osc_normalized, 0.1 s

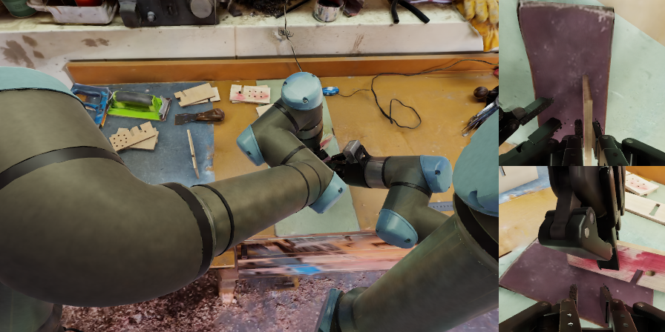R 478 -227 22, 45 54 -71, 77 -64 0, 28. L 526 -207 44, 15 -27 -95, 87 49 0, 13. Camera 100 4 742, 48 -5 -87, -6 -100 2

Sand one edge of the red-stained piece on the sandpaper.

[0.000, 0.000, 0.000, 0.000, 0.000, 0.000, 0.35, -0.004, 0.015, -0.013, -0.172, -0.096, -0.001, 0.71]
